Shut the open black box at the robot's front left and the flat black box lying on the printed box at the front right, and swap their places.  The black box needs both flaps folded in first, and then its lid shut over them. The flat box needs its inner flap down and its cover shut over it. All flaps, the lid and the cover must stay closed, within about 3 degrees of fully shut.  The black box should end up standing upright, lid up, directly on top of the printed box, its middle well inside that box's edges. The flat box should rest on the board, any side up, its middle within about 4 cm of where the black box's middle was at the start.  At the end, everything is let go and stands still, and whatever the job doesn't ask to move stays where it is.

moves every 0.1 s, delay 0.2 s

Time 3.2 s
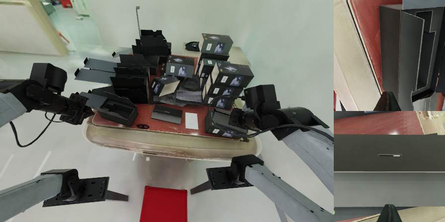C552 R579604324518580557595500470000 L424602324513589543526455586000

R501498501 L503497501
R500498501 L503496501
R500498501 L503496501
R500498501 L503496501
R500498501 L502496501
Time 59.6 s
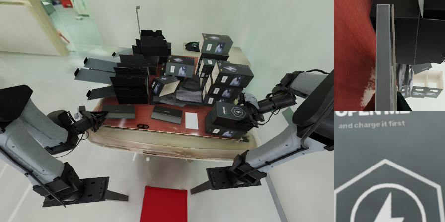C552 R587612334442581513519498598095 L426625342558524578516403518012

R493505493497500502490 L499502501
R494505493497500502490
R494505493497500502490
R494505493497500502490
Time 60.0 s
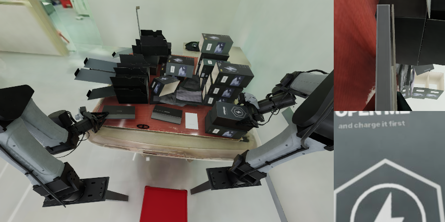C552 R587612334442581513519498598095 L426627342557525578515403520012

R494505494497500502514 L500498502499499500515
R494505494497500502500 L501495503499499501515
R493505494497500502500 L502493505495499506529
R496502496 L501490509492500511517
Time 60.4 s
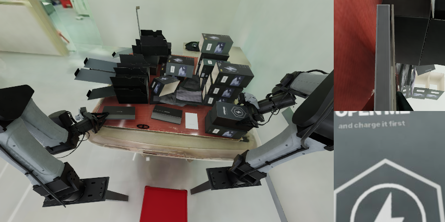C552 R587612334442581512519499598096 L426628341558527577514404523019

R486502499 L499485516495500517520
R476502503 L496484522499501521513
R467501504 L495489519497500521508
R462499504496501502500 L493492516495500521500
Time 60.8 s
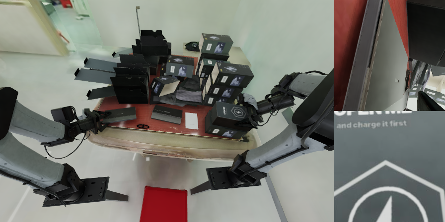C552 R585613335442580513519498598098 L429630340557545568518412543051

R461498504496503503500 L486491508498499518500
R462497504496504503500 L479490500502499515500
R462496504496504503500 L474490490505500510500
R462495504495504503500 L471489485506500507500
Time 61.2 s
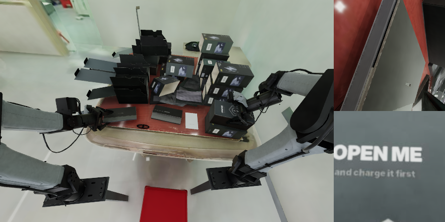C552 R576613338443581512516497599098 L429631340551562560531422554055

R459489503496504503500 L474488482507501505500
R457483503496504503500 L482488479507503503500
R458479503497505503500 L486489480506504503500
R457467507498505502500 L491473485506505502500
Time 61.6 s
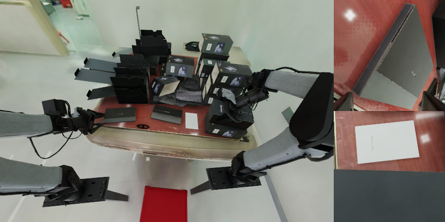C552 R564613340442581510515499599098 L420630334545565561533424556055

R456455509499505502500 L494457490507505502500
R460441512501505501500 L493441500510504504500
R466434510501506501500 L490432508513503505500
R480451506502506500500 L492451508511503504500
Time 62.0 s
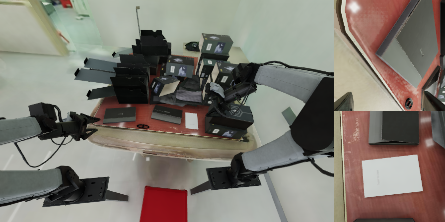C552 R550605342441581507515502599098 L418625326548567557532426559055

R491471503502505500500 L494470508509502504500
R498487499500504499500 L496485506506502502500
R499489499 L497487505505501502500
R498488500502501499500 L496487505506501502500
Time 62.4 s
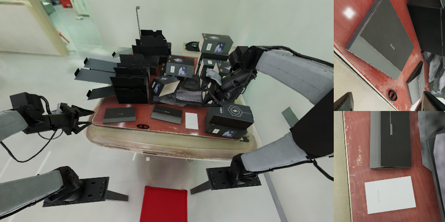C552 R543593344440580509518503598098 L417613326547565560535424555055

R498488500503501499500 L496487506506501502500
R498489500503501499500 L497487505505501502500
R498489500 L497487505505501502500
R498489499 L497487506505501502500
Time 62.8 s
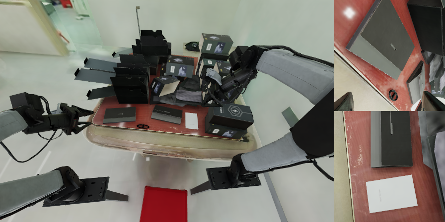C552 R543593344441580509519504598098 L417613326547565560535424554055

R498489499 L497487506506501502500
R498489499 L497487506506501502500
R498489499 L497487506506501502500
R498490500 L497487506506501502500
R498490500 L497487506506501502500
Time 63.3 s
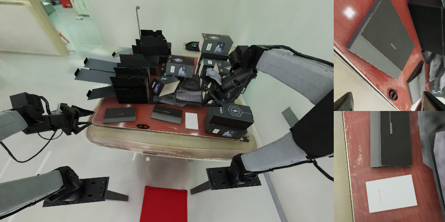C552 R543593344441580509520503598098 L417613326547565560535424555055

R498490499 L497487506505501502500
R498491499 L497490504504501501500
R498491499 L498495502
R498491499 L499498500
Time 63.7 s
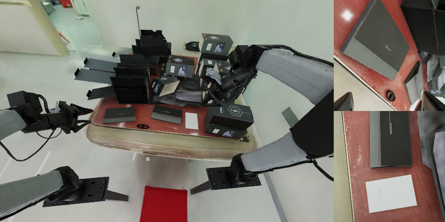C552 R543593344441580509520503598098 L416611327547563562537423551055

R499491499
R499491499
R499491499
R499491499
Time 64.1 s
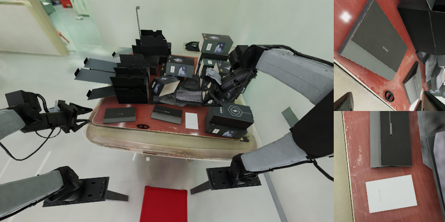C552 R543593344441580509520503598098 L416610328547562563537422550055

R499491499
R498492499
R499494499
R500498500
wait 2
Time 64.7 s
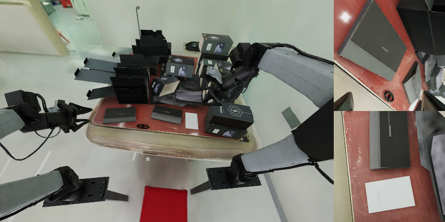C552 R543591344441580511520501598098 L416610328547562563537422550055

hold
hold
hold
hold
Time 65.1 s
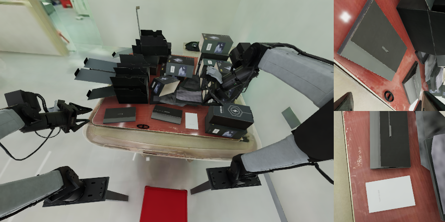C552 R543591344442580511520501598098 L416610328547562563537422550055

done
